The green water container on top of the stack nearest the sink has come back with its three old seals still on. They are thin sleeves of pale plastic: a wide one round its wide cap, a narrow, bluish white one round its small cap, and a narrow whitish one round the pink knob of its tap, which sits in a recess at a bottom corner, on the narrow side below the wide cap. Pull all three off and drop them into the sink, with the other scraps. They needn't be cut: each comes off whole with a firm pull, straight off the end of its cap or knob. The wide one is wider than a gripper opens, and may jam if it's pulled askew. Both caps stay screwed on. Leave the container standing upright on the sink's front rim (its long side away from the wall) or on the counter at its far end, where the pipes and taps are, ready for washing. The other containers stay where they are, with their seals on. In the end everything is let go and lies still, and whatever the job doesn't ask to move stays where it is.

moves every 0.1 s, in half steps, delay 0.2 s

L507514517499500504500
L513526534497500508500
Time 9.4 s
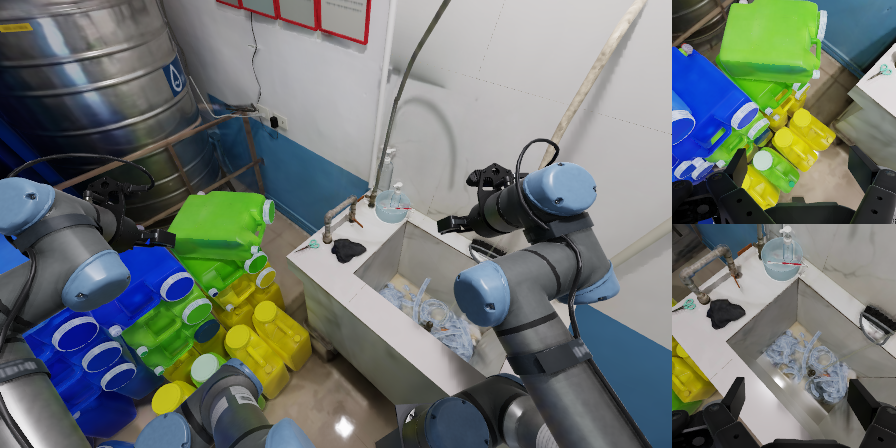C549 R578635364497587549600501504088 L395637353496588547600501506088

L528554567495502514500
L537572589492502519500
L547590606491502523500
L546592607491500523500
L545594609492502524500
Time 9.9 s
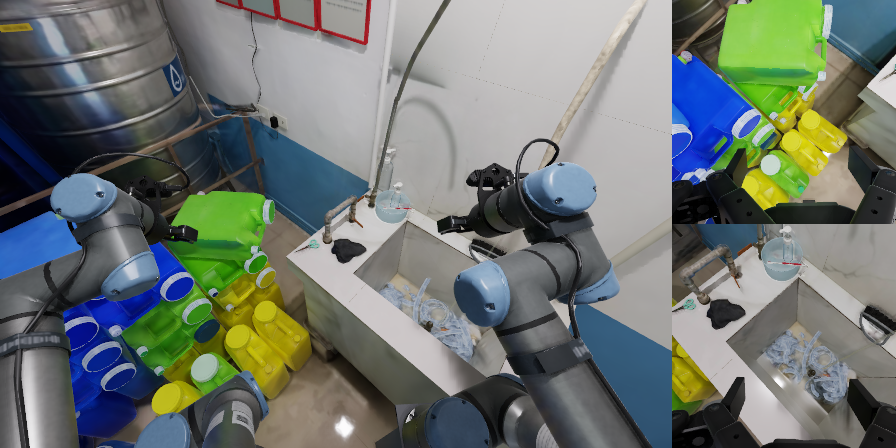C549 R578635364497587549600501504088 L401649368486589543599513505088

L547594610491502523500
L545596609491502523500
L545594609491502523500
L543594608492502524500
L544596606492502524500
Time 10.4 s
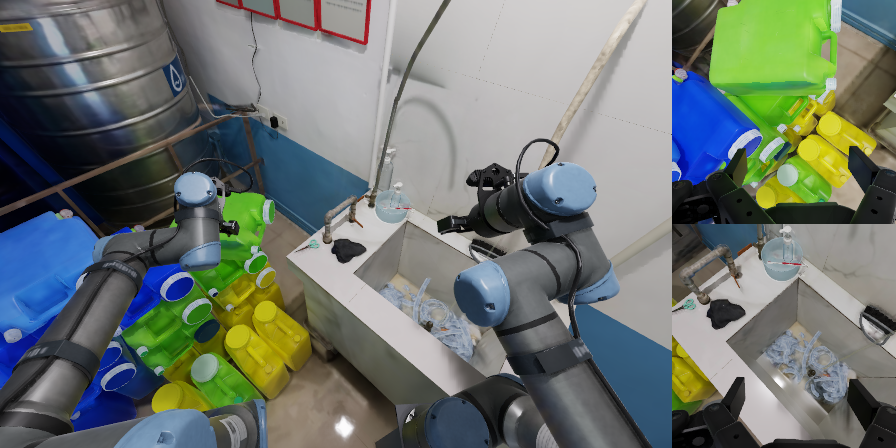C549 R578635364497587549600501504088 L412672393470588537595532502088

L544598606492500524500
L544598606492502521500
L543600605492502521500
L542602602492502521500
L544604600492500524500
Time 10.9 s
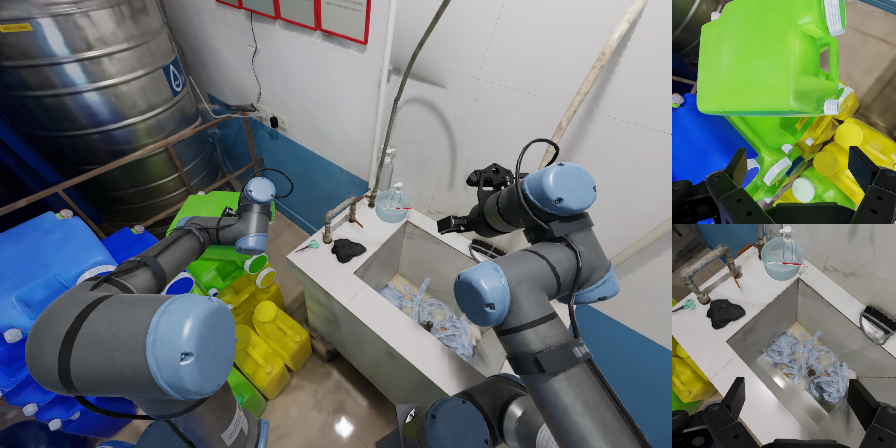C549 R578635364497587549600501504088 L422694417455583532587549498088

L544604600494502523500
L540602598492502521500
L540598595493502520500
L531576574494500515500
L523558554496500512500
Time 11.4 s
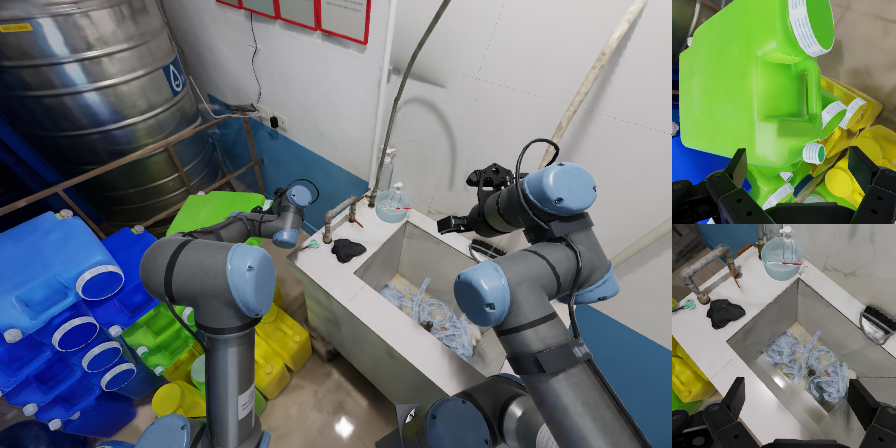C549 R578635364497587549600501504088 L431718440441576528577563494088

L511528525498500506500
L507512510
hold
hold
L490510503500500503493
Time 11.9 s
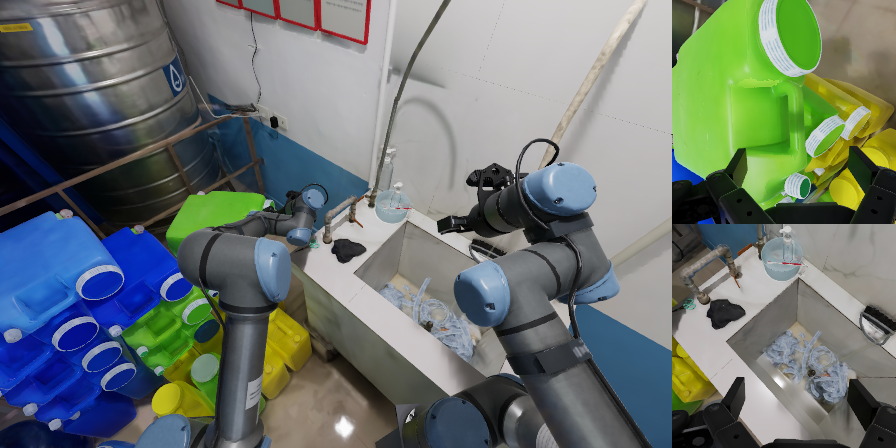C549 R578635364497587549600501504088 L434725447437573527574567493088

L481522509501500506493
L461546516502500511480
L450562521501498516486
L445568525500498517474
L447566526500498517486
L453554521501500516478
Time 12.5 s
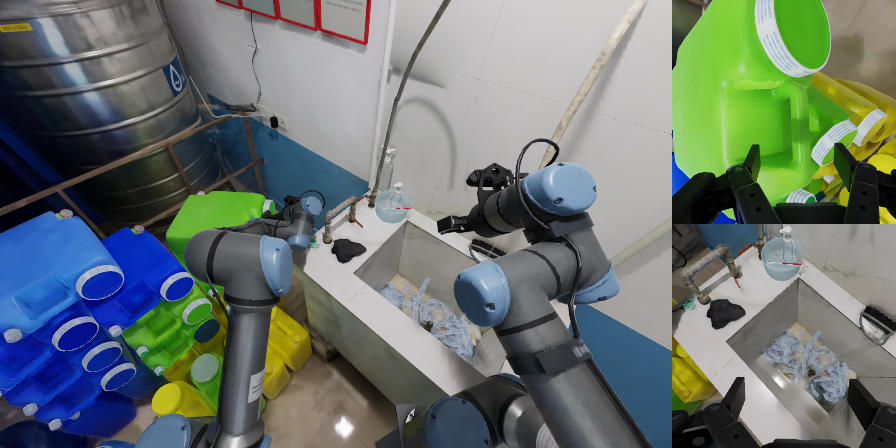C549 R578635364497587549600501504088 L426735450430567527568573494067

L458542517503500517491
L466530513501500516486
L469526512501500516494
L477518508500500510486
L484512506501500508492
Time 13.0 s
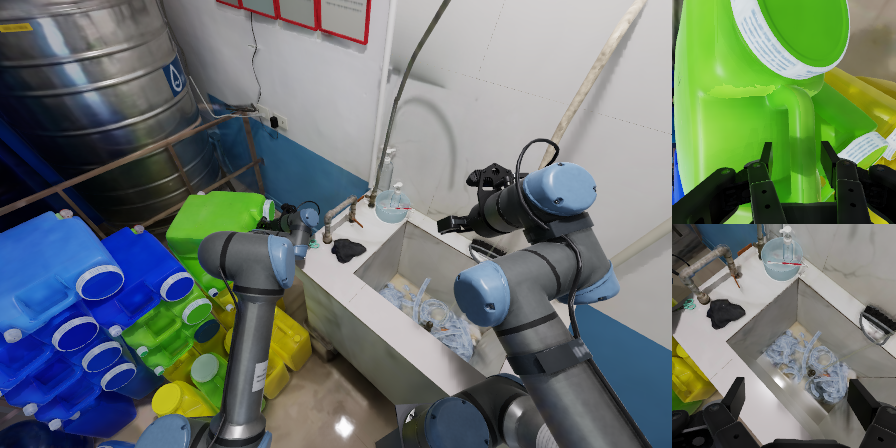C549 R578635364497587549600501504088 L417744454423557527558581495039

L492504504500500503462
L495500504500500503469
L499498502500500500469
L499498502500500500470
L499498502500500500470
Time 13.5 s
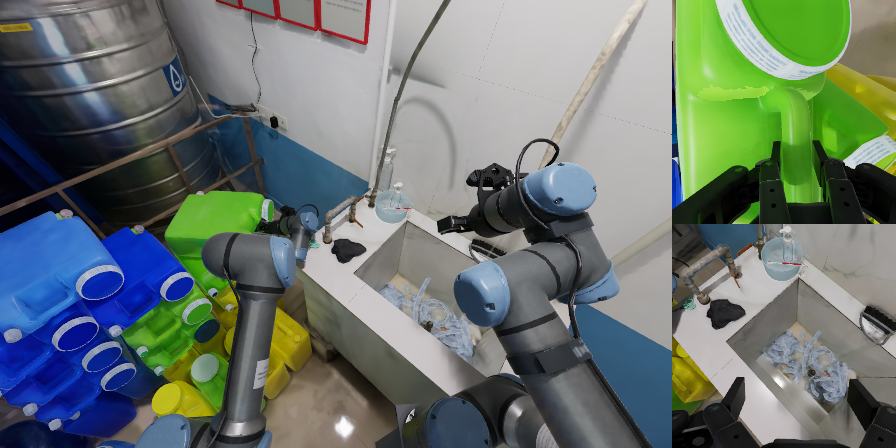C549 R578635364497587549600501504088 L415746455421554528555583495030

L499498502500500500470
L499482502
L499464502
L497428500500500503490
L498406499
L498380499
L500372497498500499490
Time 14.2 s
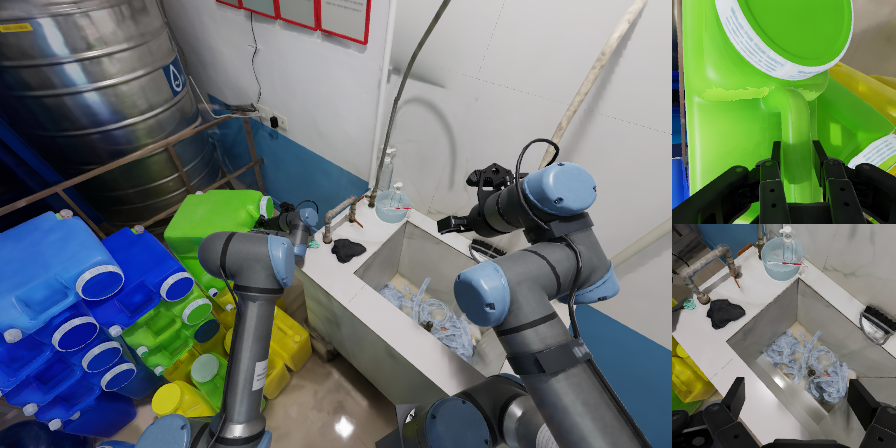C549 R578635364497587549600501504088 L415736455420554528554584495029

L499366494499500492490
L499368492499500487490
L498370486499500477490
L498372482498500472475
L499370474499500457475
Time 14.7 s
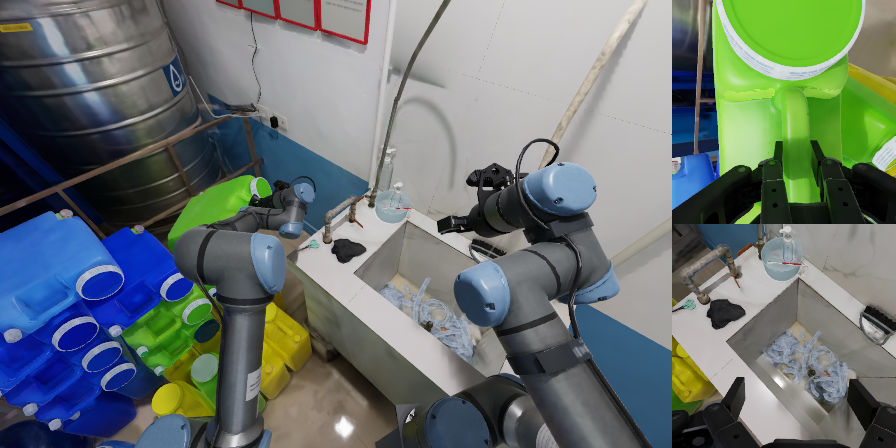C549 R578635364497587549600501504088 L415706453424560527560579493025

L502372470499500450476
L505378462499500440490
L508384459498500434490
L508388451497498436490
L509390447498498442490
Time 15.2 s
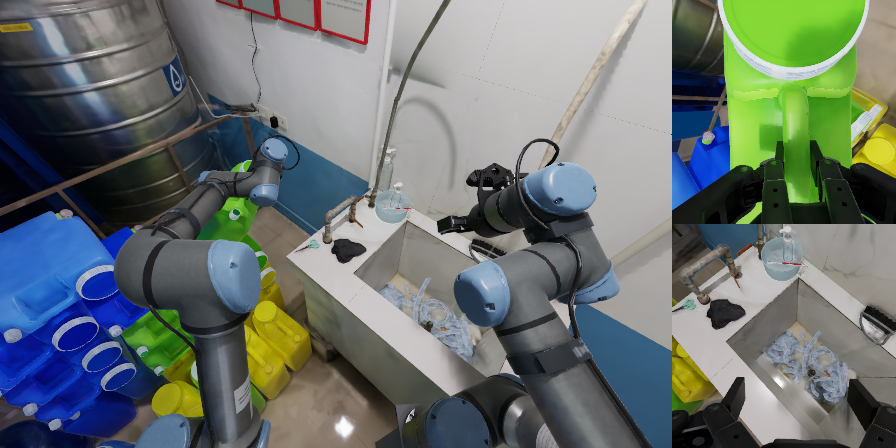C549 R578635364497587549600501504088 L416679446456586525588547492024

L511400444499500453490
L511408444501500461490
L510430455500500473490
L507446466500500483490
L502472484500500493490
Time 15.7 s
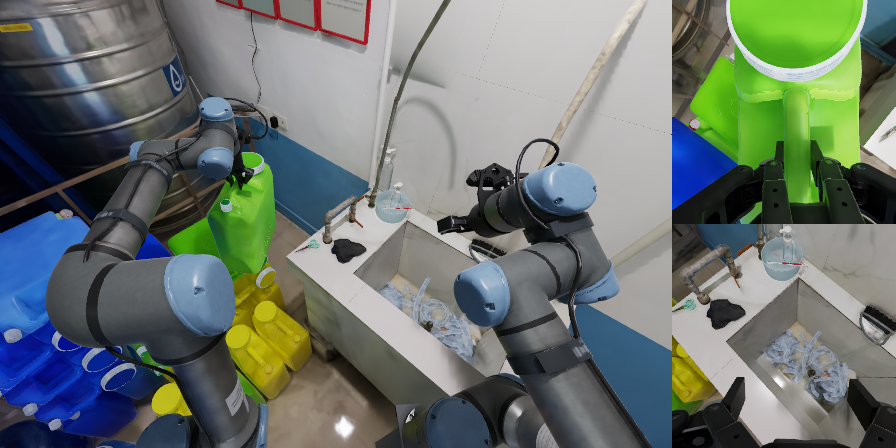C549 R578635364497587549600501504088 L418658433491597523599511492024

L502484494
L499496502
L499496502
L499498502
hold
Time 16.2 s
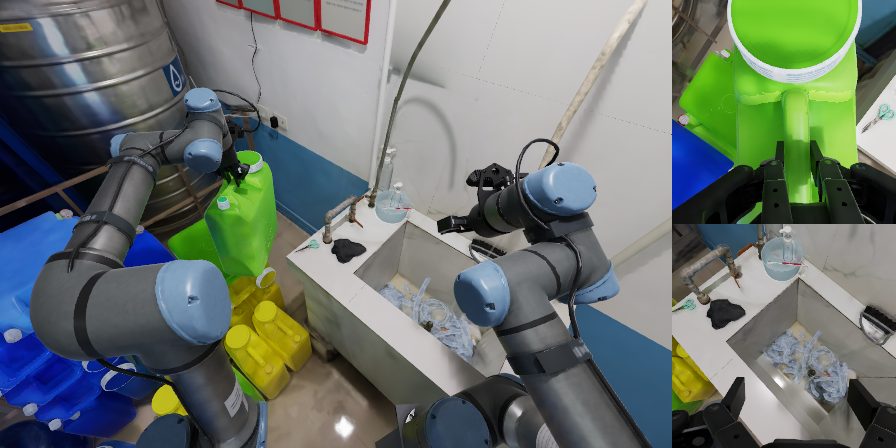C549 R578635364497587549600501504088 L419655431494597522599508491024

L503486492
L506474482501500498490
L514448461501500496490
L520432448500500493490
L533420420500504493490
L542414404501508496490
L559422387501526498490
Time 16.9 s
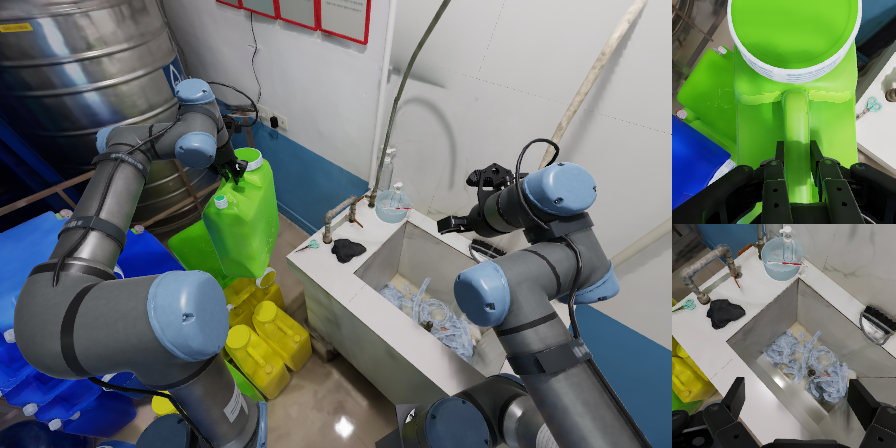C549 R578635364497587549600501504088 L422644421497597522600505491024

L569432387500542500490
L571452398500558500490
L568462413500564500490
L563478430500568500490
L564482435498568499490
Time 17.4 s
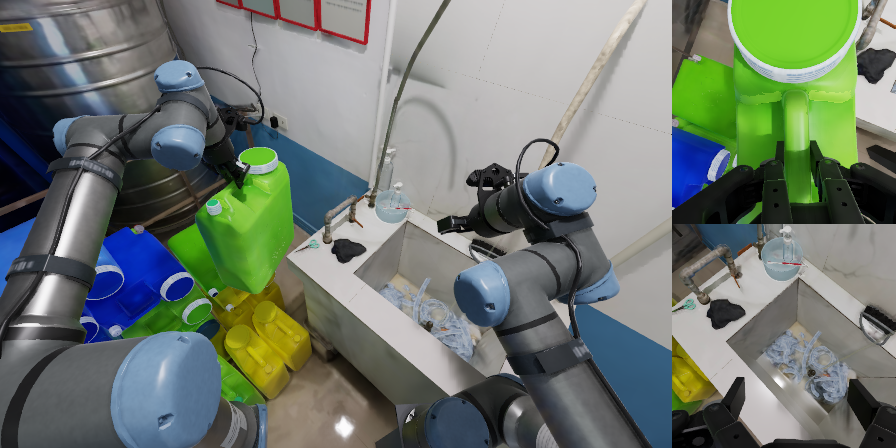C549 R578635364497587549600501504088 L436629398506597522591504459024

R497496493498504503500 L563488444500568500490
R495492486496508509500 L564490445500568500490
R487482473493516517500 L566490449501568498490
R481478464491522523500 L568496450498568499490
R468472455487530532500 L573496457501568498490
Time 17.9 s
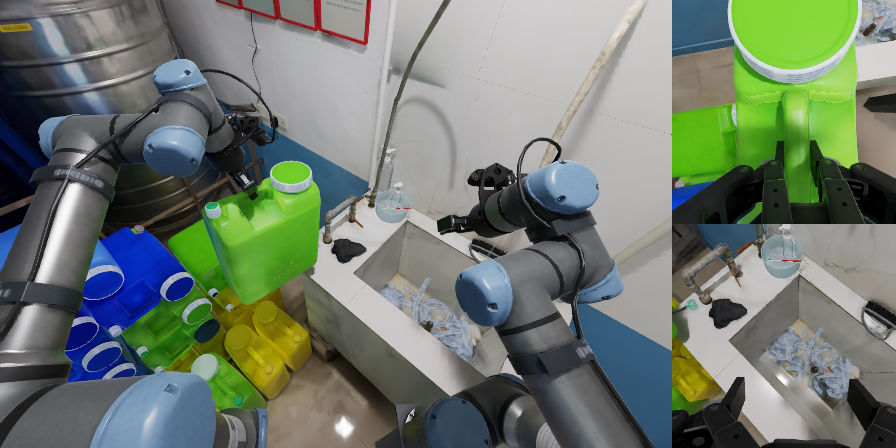C549 R577634362495588547600506500088 L451627384516597515556503417024

R462474450482534539500 L574498459500568500490
R452476451481538543500 L576502463500568500490
R447480450478542544500 L576504466500568500490
R440486457481542543500 L580508471501568498490
R436490462480540542500 L579508476500568500490
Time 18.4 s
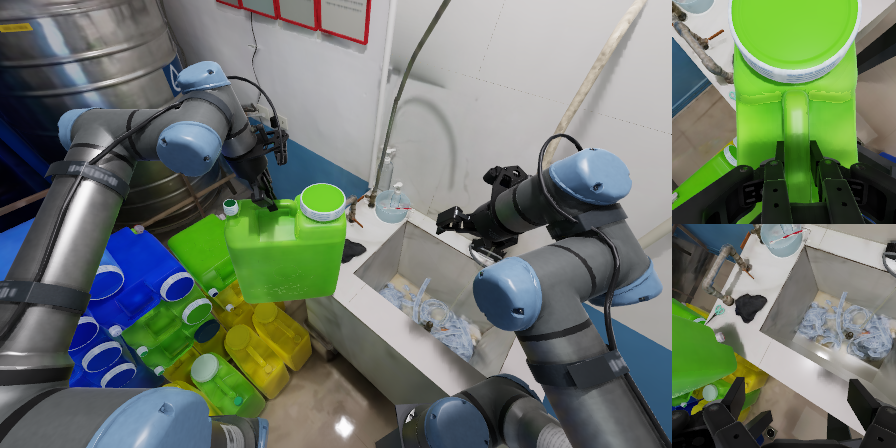C549 R568628351480590538590532470088 L467627375522597504504503400024

R441500472484532536500 L584512479500568500490
R448502480485528531500 L587512482500568500490
R462504488490518520500 L604520489500566500490
R471502492494514515500 L618524494500564500490
R486502495498506506500 L633536504498548499490
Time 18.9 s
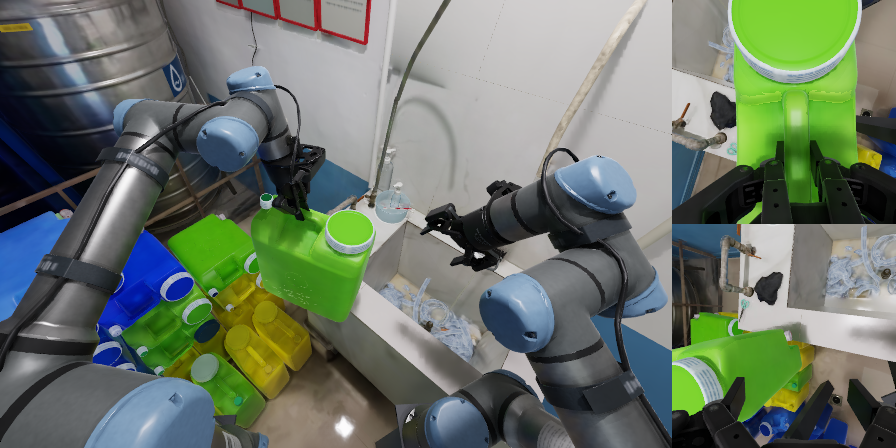C549 R555628345465587534567549444088 L487629370521597492452504412024

R494502498 L635542511497534498490
L620546518495516494490
L600546518493508493490
L568536515493500493490
L551528512494500495490
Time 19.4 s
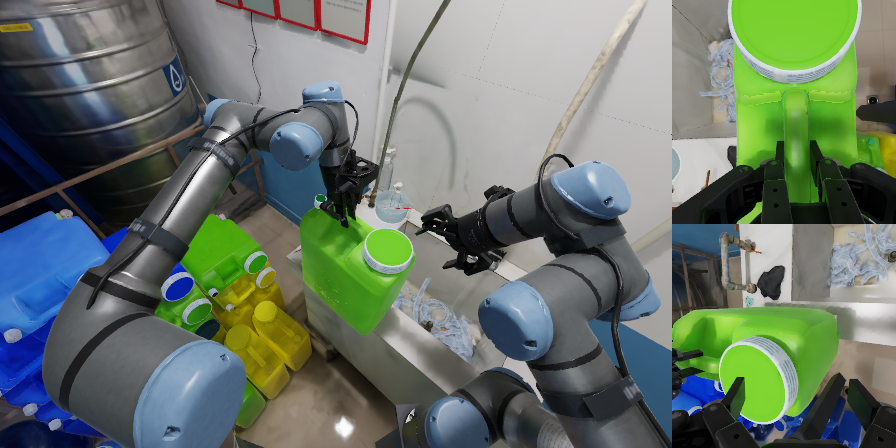C549 R553628344463587534564550442088 L515639373521596484431503427024

L523514506
L512506504
hold
hold
hold
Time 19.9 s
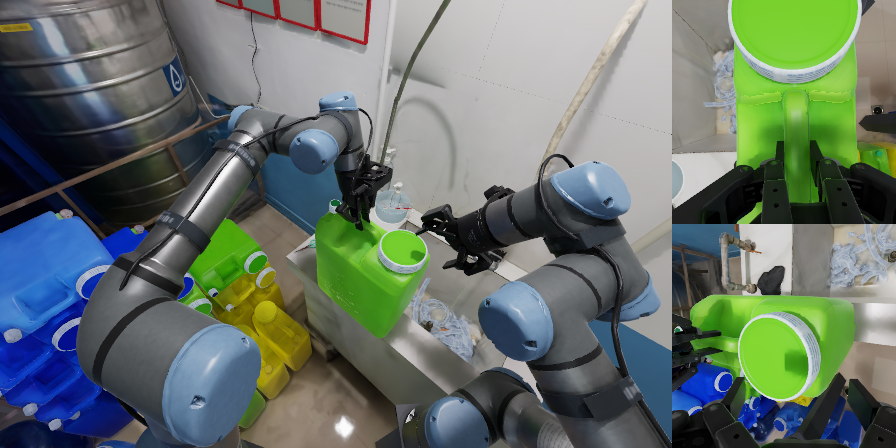C549 R553628344463587534564550442088 L521642374523595482432503427024

hold
L501504498
L501508498
L501512498
L501512498
L500510497
L498510499
L498506499
L500506500
